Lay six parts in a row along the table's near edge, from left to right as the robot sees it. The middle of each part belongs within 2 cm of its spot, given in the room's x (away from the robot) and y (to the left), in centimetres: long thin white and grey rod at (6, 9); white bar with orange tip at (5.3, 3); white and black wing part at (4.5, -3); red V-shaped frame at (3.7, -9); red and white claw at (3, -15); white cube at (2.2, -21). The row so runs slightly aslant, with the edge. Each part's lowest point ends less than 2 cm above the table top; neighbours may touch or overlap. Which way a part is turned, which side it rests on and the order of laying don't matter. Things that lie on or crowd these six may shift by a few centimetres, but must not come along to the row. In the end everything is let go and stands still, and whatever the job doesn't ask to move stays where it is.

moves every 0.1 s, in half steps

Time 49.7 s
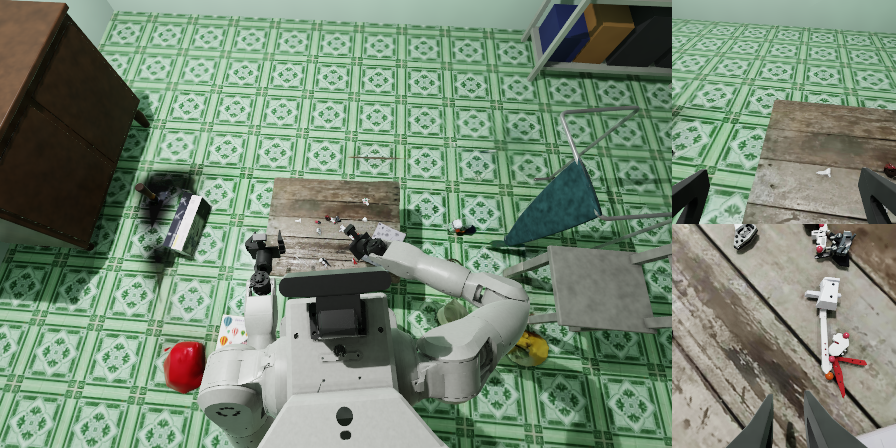C570 R513831348460584536569503572019e621750274 L430784346495535593600500505089e446775187

R546510525502498496500
R533516518
R527516516
R523514514500498500500
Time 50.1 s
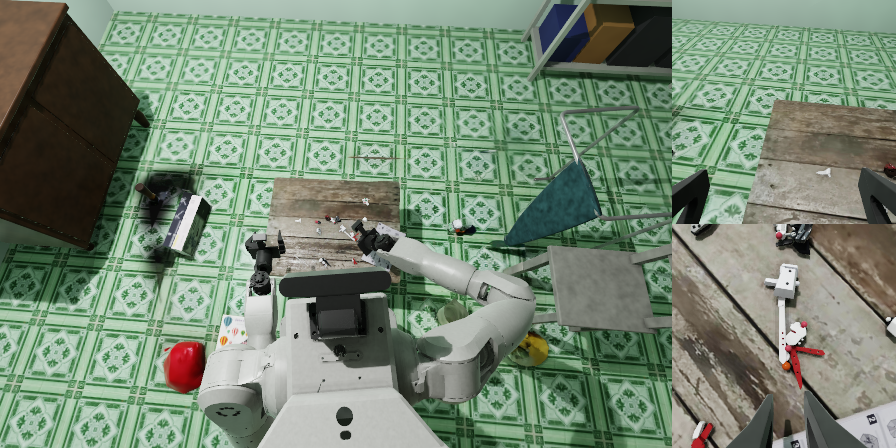C570 R519834352460584536569501573019e624747275 L430784346495535593600500505089e446775187

R519512511
R514508507
R506510502500498498500
R498514500500496498500
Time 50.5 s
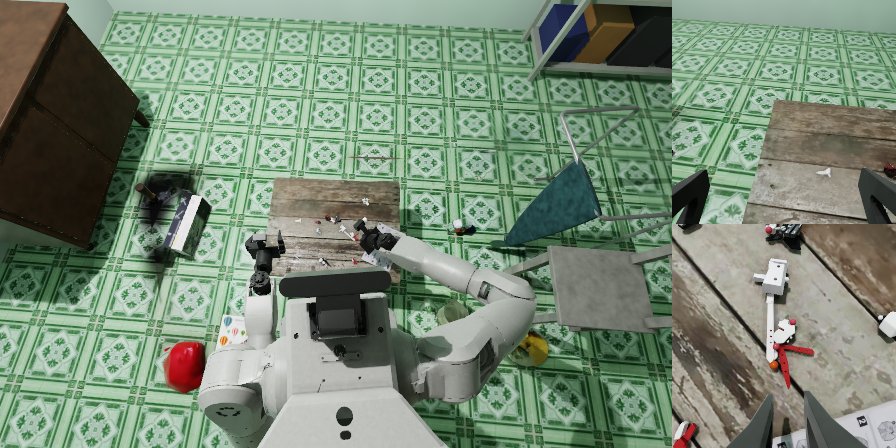C570 R522835354460584536568501573019e624747275 L430784346495535593600500505089e446775187

R496516500500494500500
R498514502
R496514502500496500500
R492510499
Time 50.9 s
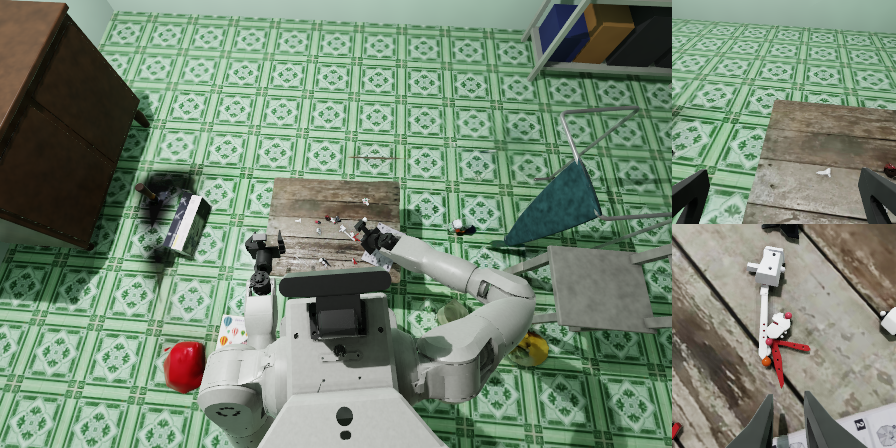C570 R523838354460584535566500575019e624747276 L430784346495535593600500505089e446775187

R494504500
R496500500
hold
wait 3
R490512501500494500500
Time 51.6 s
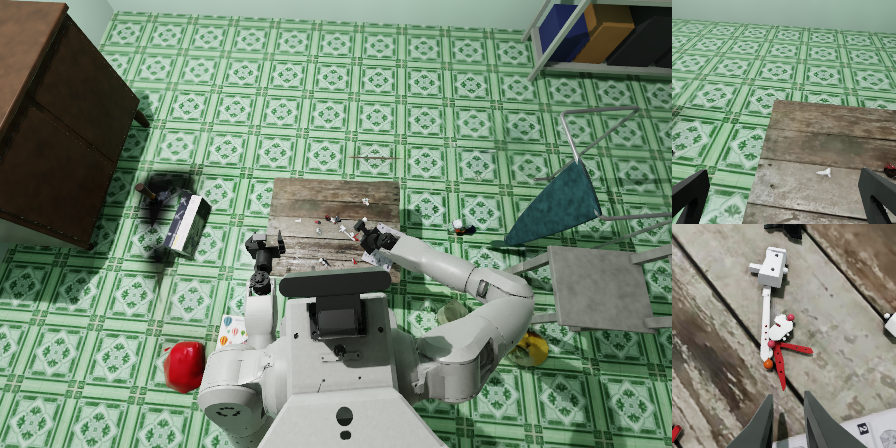C570 R522839354459584535565500576019e623747277 L430784346495535593600500505089e446775187

R484524505500488500500
R483530509500488500500
R487528509500492500500
R493522510500494500500
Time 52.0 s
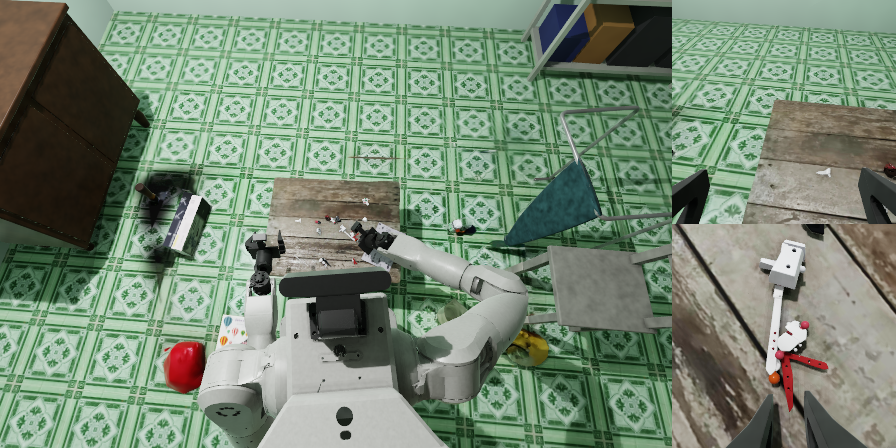C570 R519844355457584531560501580019e620749279 L430784346495535593600500505089e446775187

R496520506
R496514504
R496508504500498500500
R496504500500498500495
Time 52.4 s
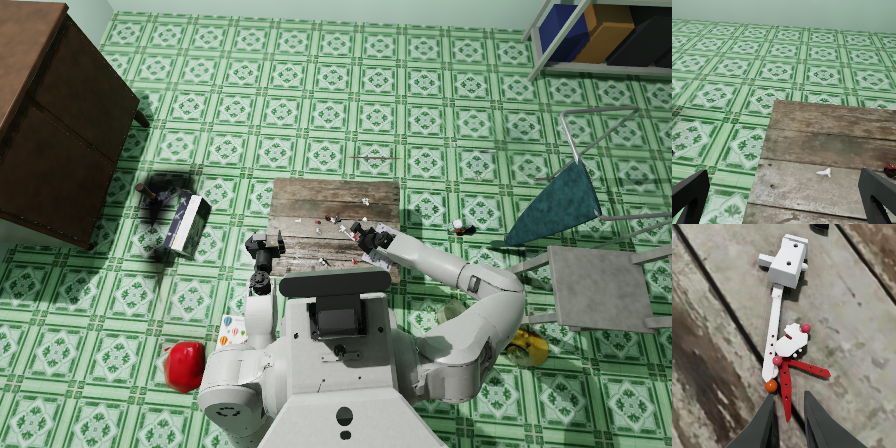C570 R519847356456584531558501581019e619750280 L430784346495535593600500505089e446775187

R498504500500498500495
R498504498500500500492
R502504498500500500493
R500504498500500500495
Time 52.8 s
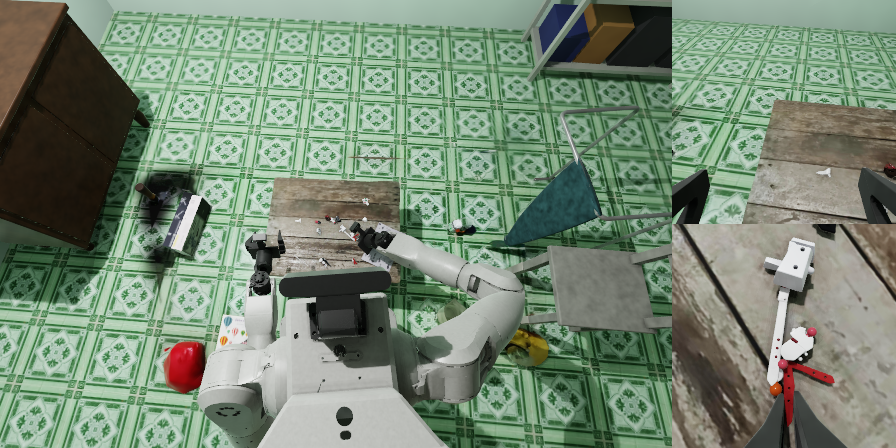C570 R518847355455584530557502582006e618750280 L430784346495535593600500505089e446775187

R502502500500500500495
hold
R504502500
R504502500
R504502500
R504496500500502498506
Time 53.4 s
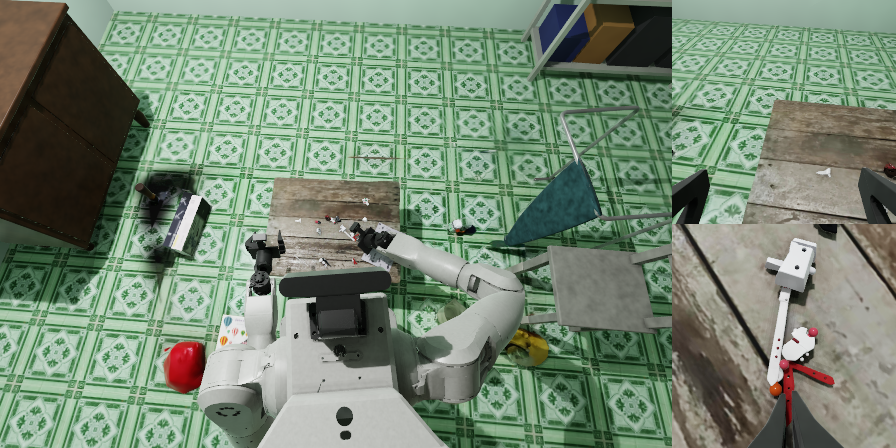C570 R518847355455584530557502582004e618750280 L430784346495535593600500505089e446775187

R502490500
R502474500
R502462500
R498452498
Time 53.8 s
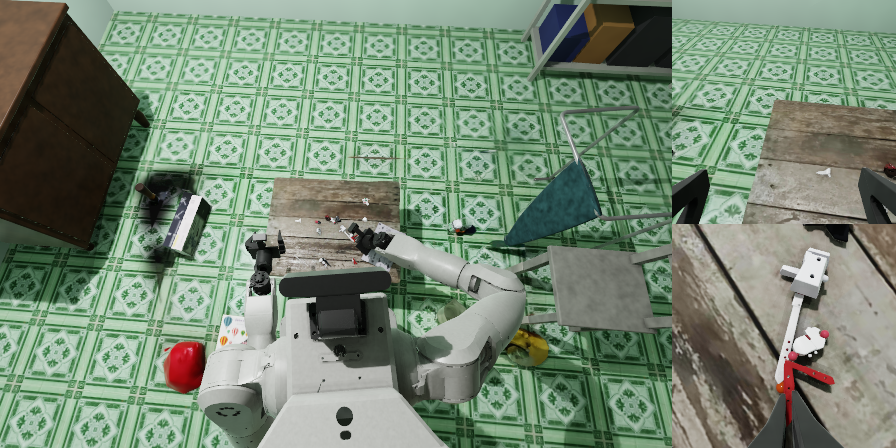C570 R516843354455585529557502582004e619749280 L430784346495535593600500505089e446775187

R507448509
R507464509
R502484504e505500492
R500496500e501504492
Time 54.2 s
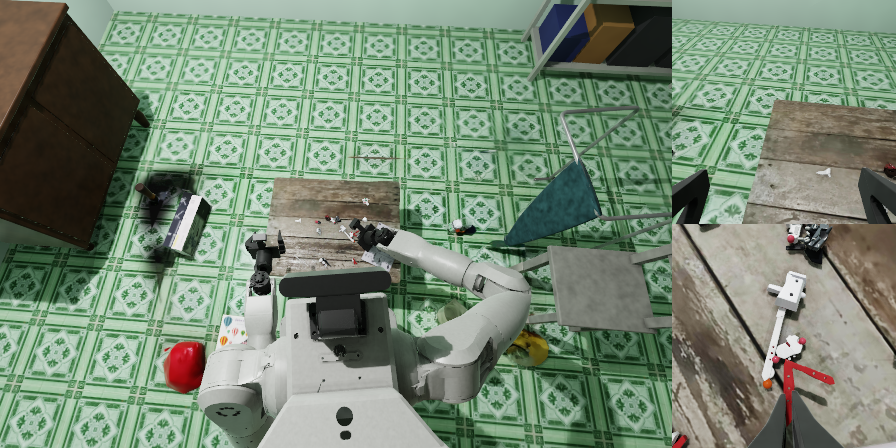C570 R518837357456584531558500581004e621747281 L430784346495535593600500505089e446775187

R500496502
R500500494
R500500494
hold
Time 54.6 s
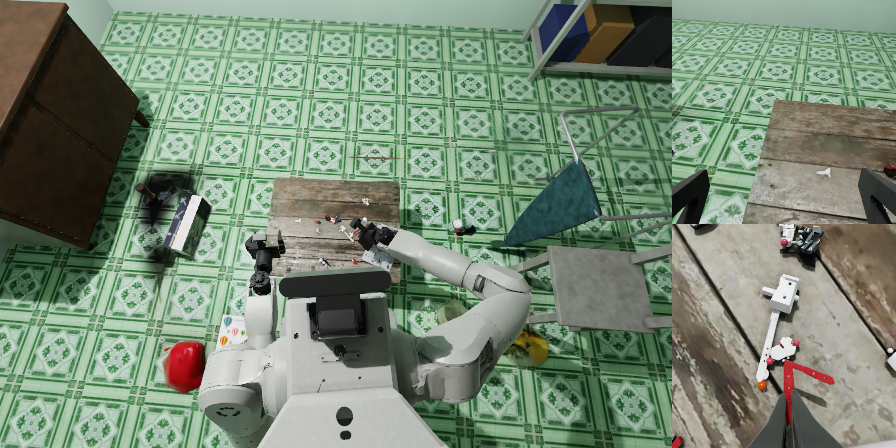C570 R518837357456584531558500581004e621747280 L430784346495535593600500505089e446775187

hold
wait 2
R495486492
R491474483500502500500
R475476460500504502500
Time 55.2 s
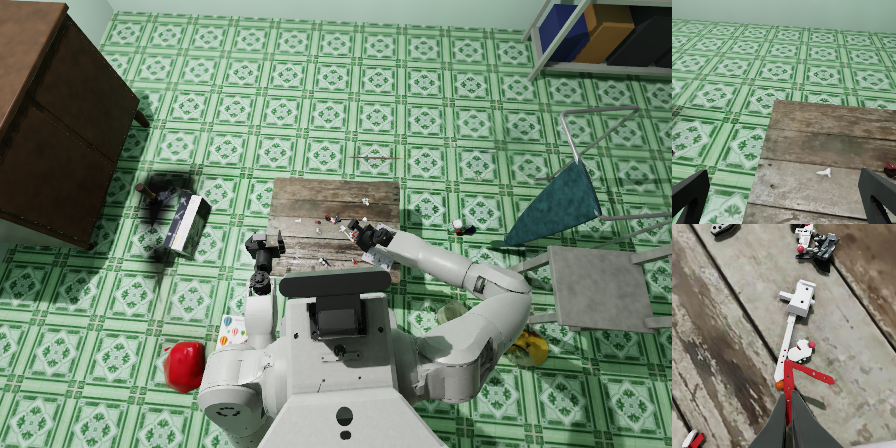C570 R515834354456584531558501581004e622747279 L430784346495535593600500505089e446775187

R472488446502506502500
R468500436500504500500
R465506427496504500500
R463504431498506500500
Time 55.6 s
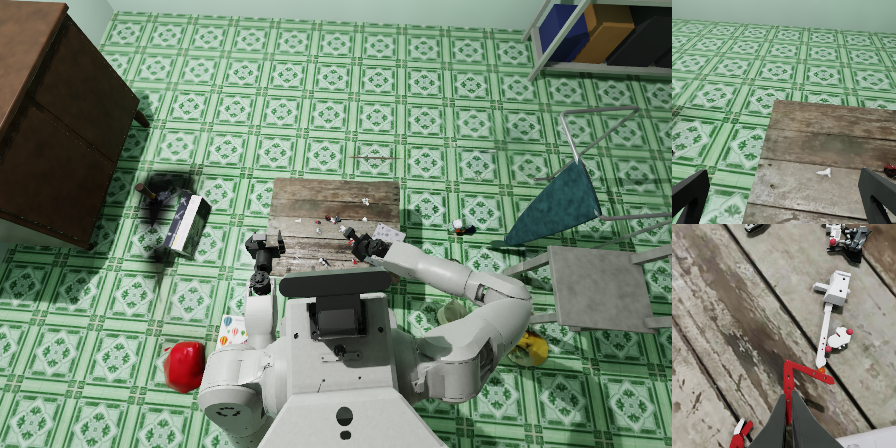C570 R512833344458584534562499579004e622750274 L430784346495535593600500505089e446775187

R459500429498508502500
R467500452
R469508454498504502500
R469514452500506500500
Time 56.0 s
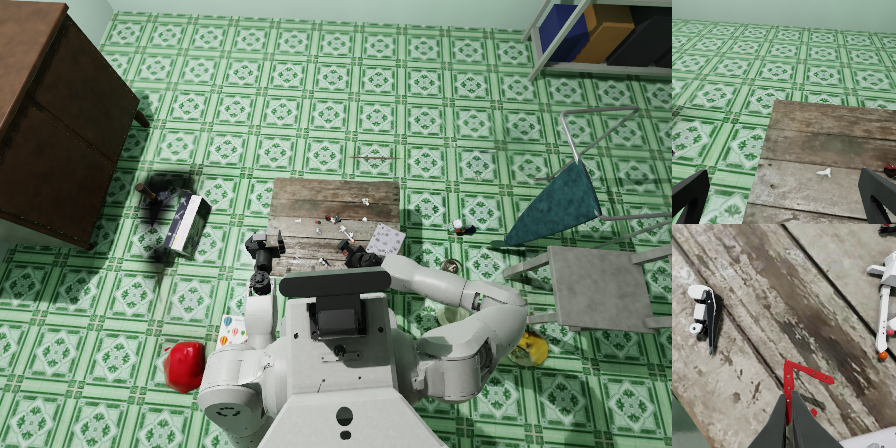C570 R506834333460585535565500576004e620754269 L430784346495535593600500505089e446775187

R464516443500506502500
R467510456
R480526469
R493534489500502500500
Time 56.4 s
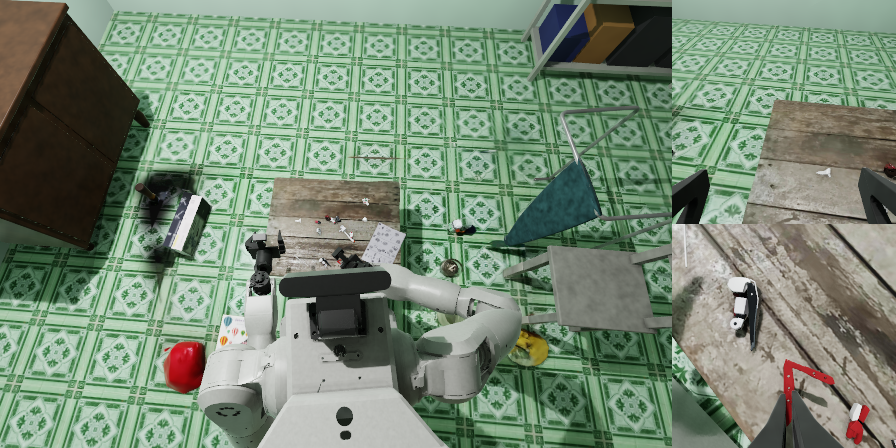C570 R500838324458584534566502575004e617758265 L430784346495535593600500505089e446775187

R498536496
R498530498502504500500
R494520498
R494512498
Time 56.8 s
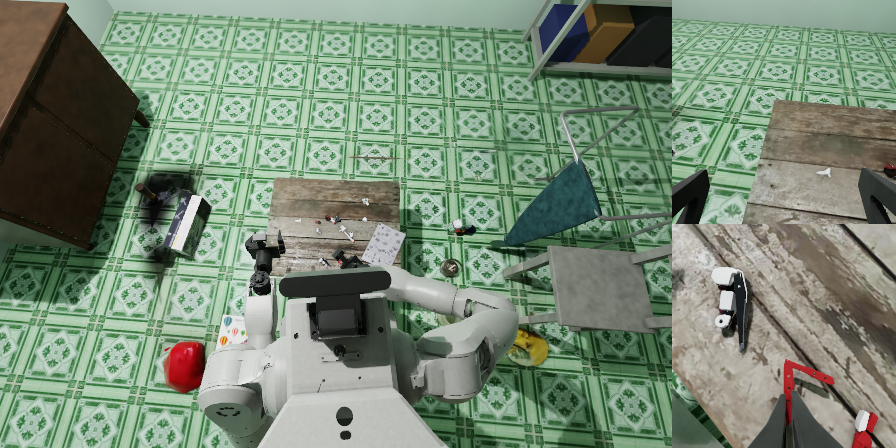C570 R500842325459584536568501574004e616759265 L430784346495535593600500505089e446775187

R498514498
R500516500
R500518502
R498516500
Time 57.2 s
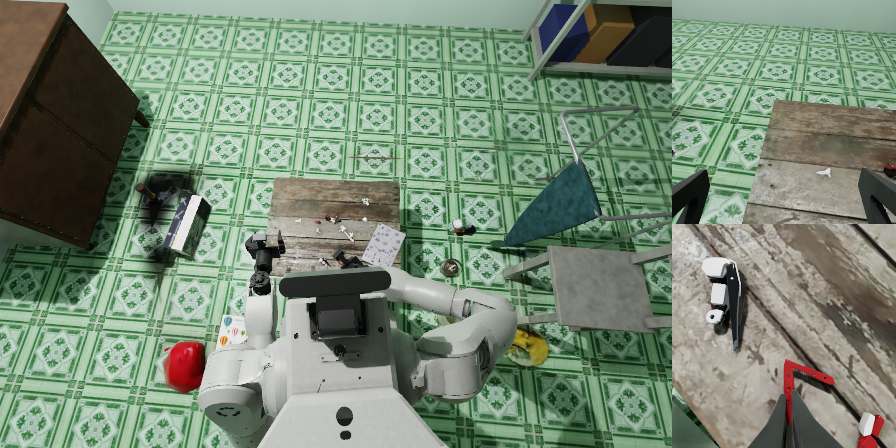C570 R501845326460584537568500573004e615760264 L430784346495535593600500505089e446775187

R498514500
R498510500500500500514
R498504500500500500512
R498502500500500500508
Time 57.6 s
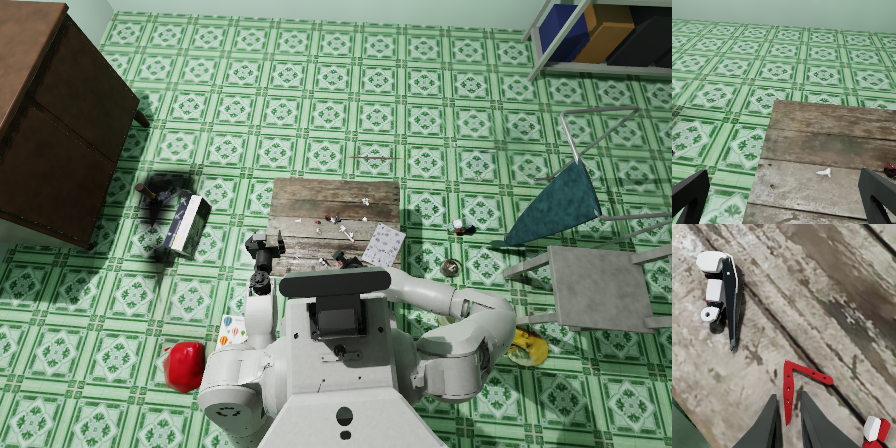C570 R501846326460584537568500573015e614760264 L430784346495535593600500505089e446775187

hold
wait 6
R500482500
R500466500
R505436510500506500509
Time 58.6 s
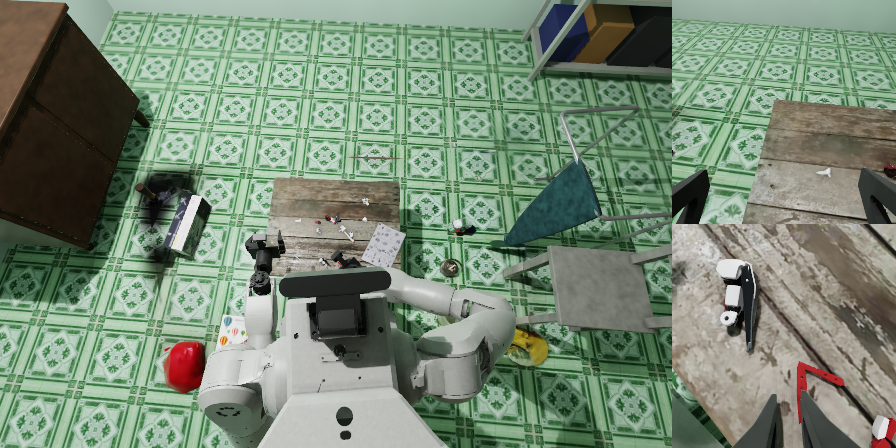C570 R498843324460584536568501573017e614760264 L430784346495535593600500505089e446775187

R512416525500512500509
R531436550502514500506
R538468557500514500500
R542488563500514498500
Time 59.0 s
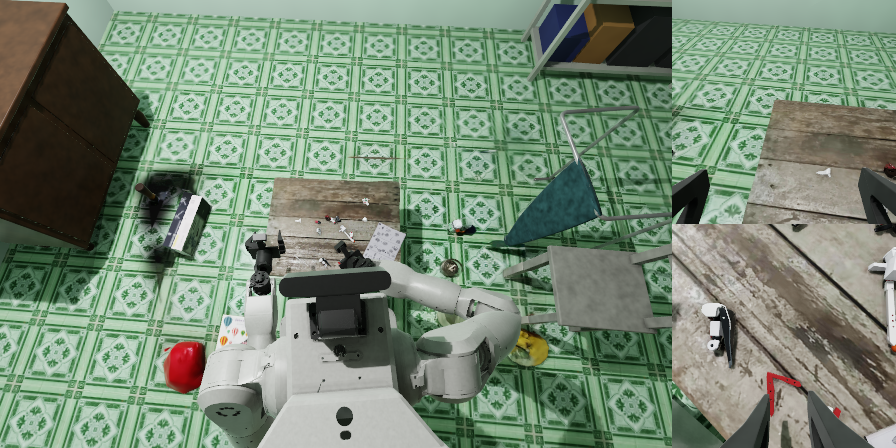C570 R503833332462584539574502567024e617758264 L430784346495535593600500505089e446775187

R544492565500514498500
R543490571500514500500
R541492569500514500500
R529496546502510498500
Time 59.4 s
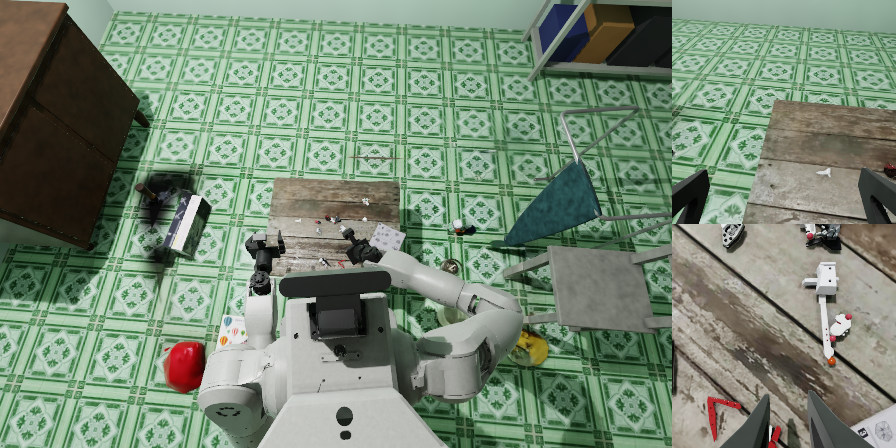C570 R510832344467584543580501560024e617757266 L430784346495535593600500505089e446775187

R520506535500506498500
R514514531500506500500
R516514535500506500500
R514512529500506500500
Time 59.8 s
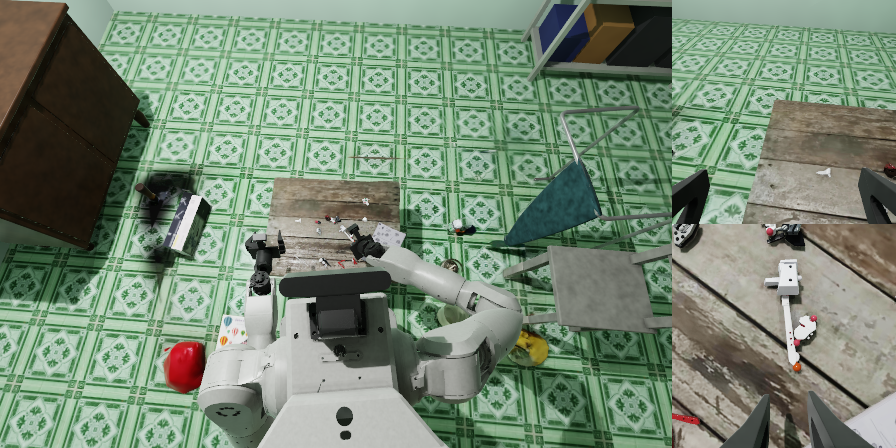C570 R515835349470585544582500557024e617757268 L430784346495535593600500505089e446775187

R504504526
R501498520
R499504510
R497508508500496502500
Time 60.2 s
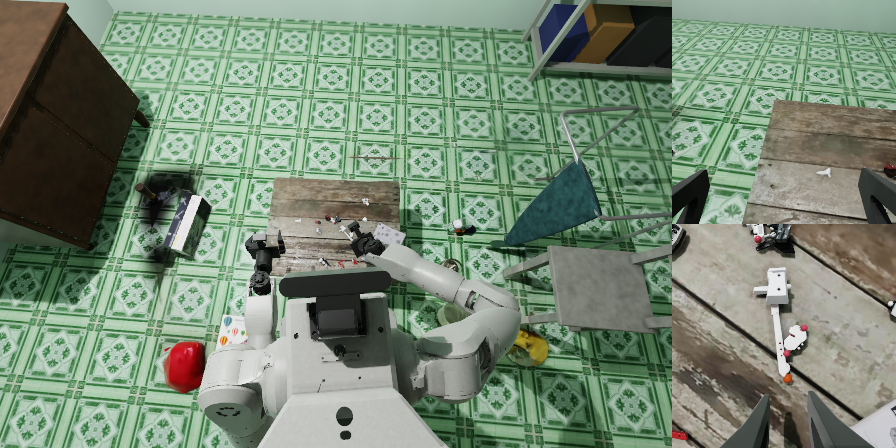C570 R515836352470585544583500556024e616757269 L430784346495535593600500505089e446775187

R498512506e501492518
R499510510502496500500e501492520
R499508512502494498500
R501504510
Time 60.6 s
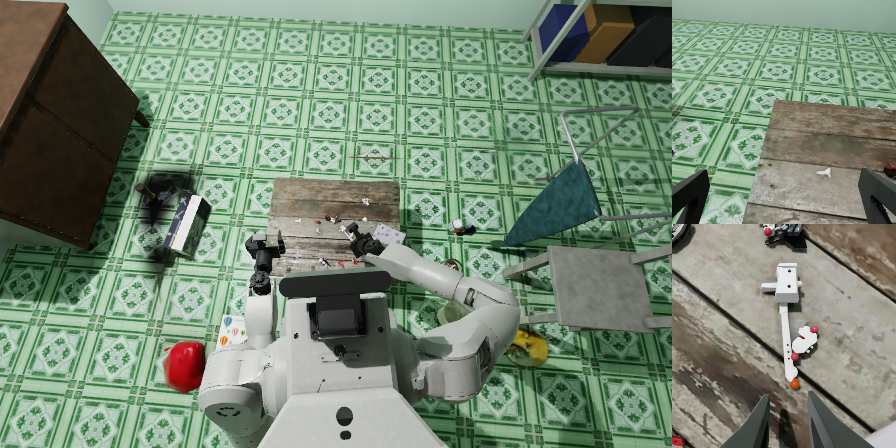C570 R514839352468585543581501559024e616756271 L430784346495535593600500505089e446775187

R503498512
R502496506
hold
R500496502
R500496502
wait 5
R494510506500498502500
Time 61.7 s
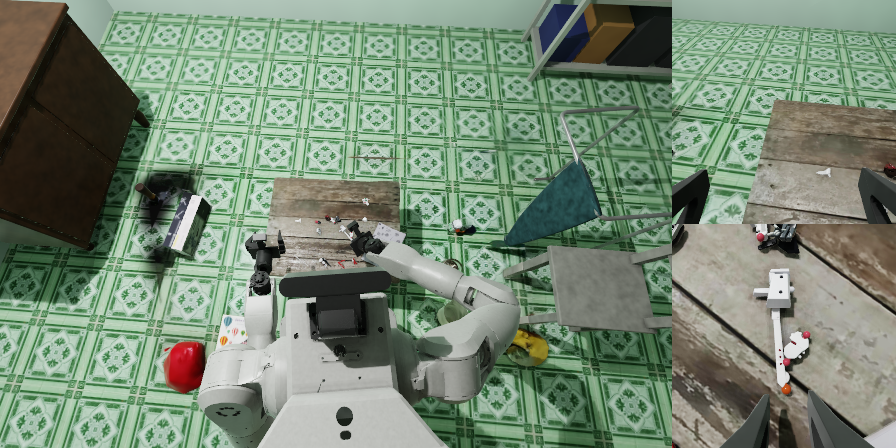C570 R514839353468584543581500559024e616756272 L430784346495535593600500505089e446775187

R487520509500494502500
R489528511500492500500
R489530509500490500500
R491524509500490500500
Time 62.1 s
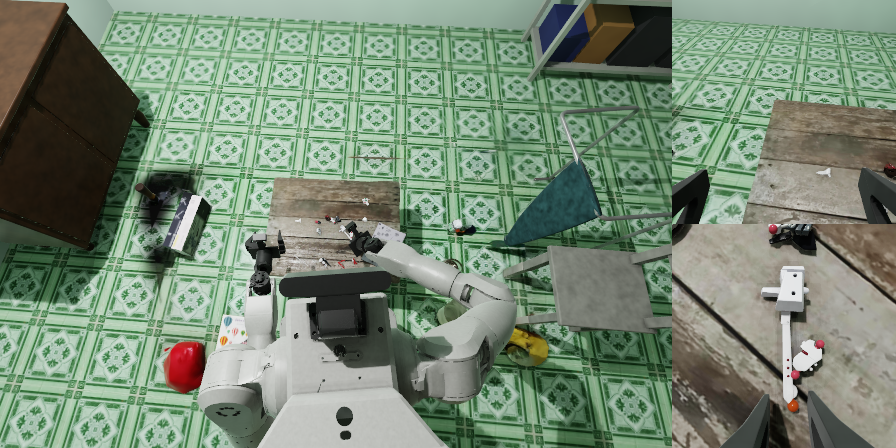C570 R513844354465584540577501564024e614757274 L430784346495535593600500505089e446775187

R495520508500492500500
R497512508
R498508506
R498506500502498500495
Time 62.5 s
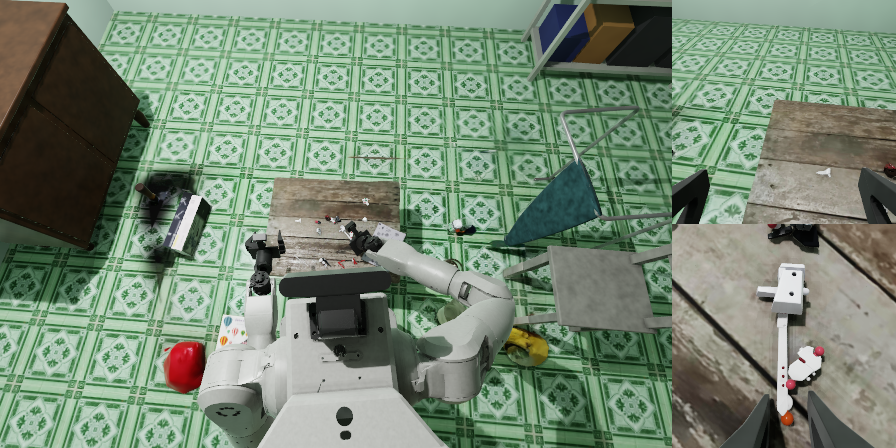C570 R513846356464584540575501566024e613757276 L430784346495535593600500505089e446775187

R496504498500498500495
R498502498500500500491
R500502500500500500491
R500502500500500500493
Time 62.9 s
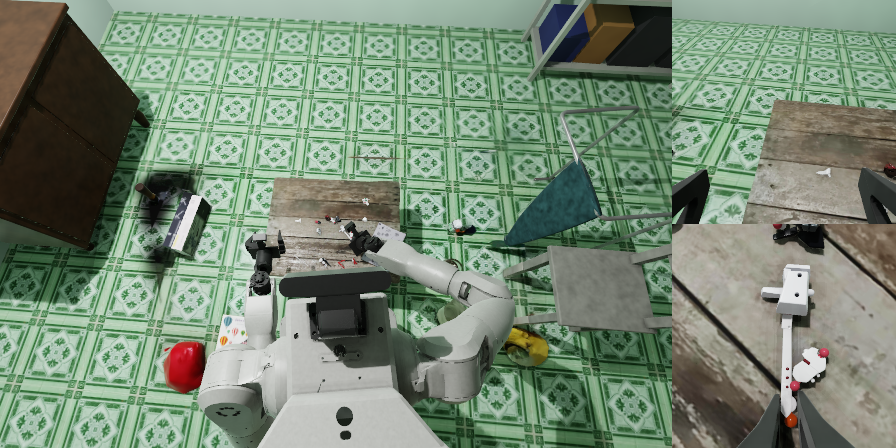C570 R512847355463584539574501567010e613757276 L430784346495535593600500505089e446775187

R500502500500500500495
R500502500500500500495
R500502500500500498495
R500502500500500500495
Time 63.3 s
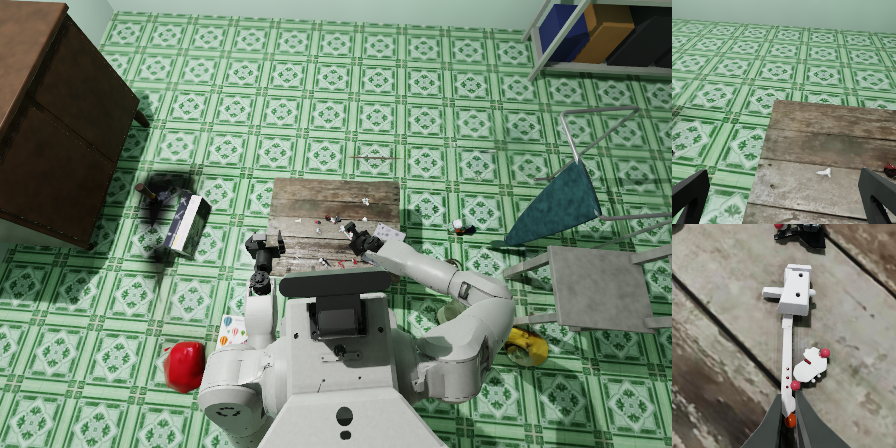C570 R512847355463584539574501567009e613757276 L430784346495535593600500505089e446775187

R498500498500500500506
R500494498
R500486498
R500472500
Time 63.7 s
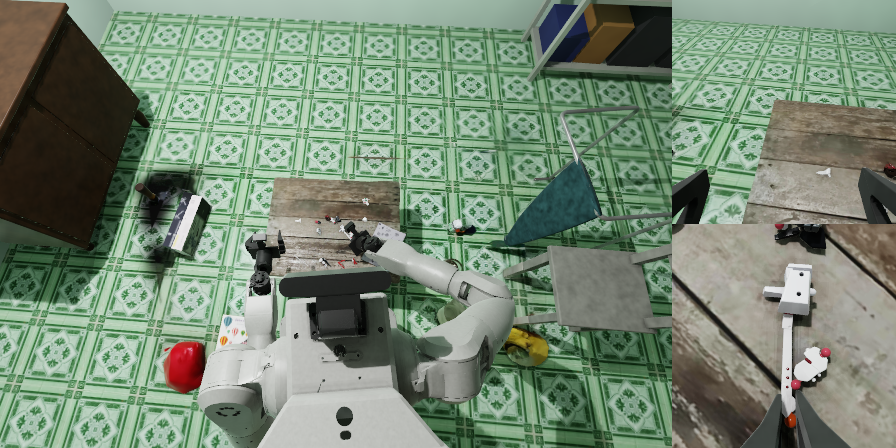C570 R511846355463584539574501567009e613757276 L430784346495535593600500505089e446775187

R500462500
R498454500
R507450509
R507464509
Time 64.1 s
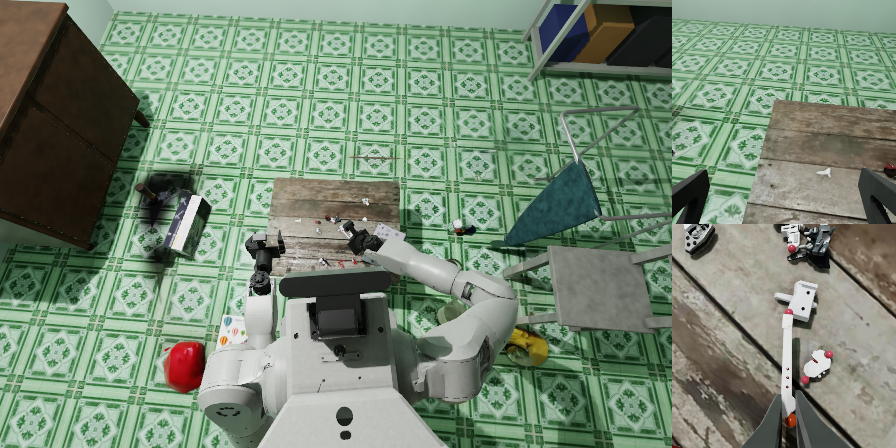C570 R510839354463584539574502568009e615755276 L430784346495535593600500505089e446775187

R504482504
R502496500
hold
R504496502
R502496502
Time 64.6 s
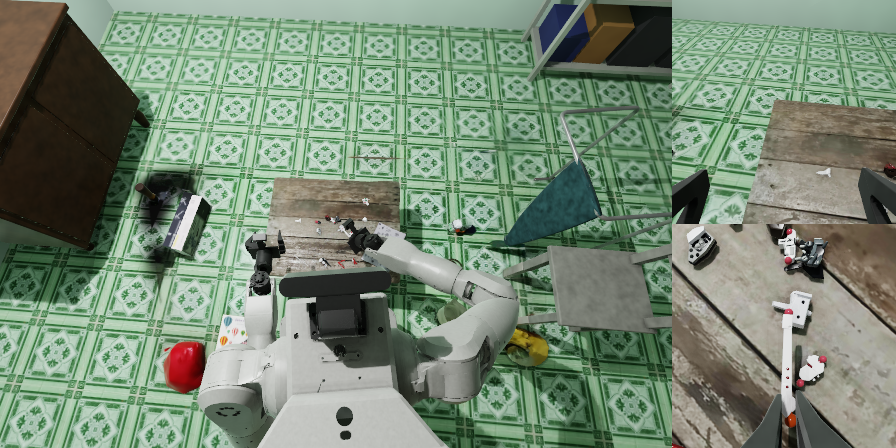C570 R510837355462584539574501568009e615755276 L430784346495535593600500505089e446775187

hold
hold
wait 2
R492488495
R483476489
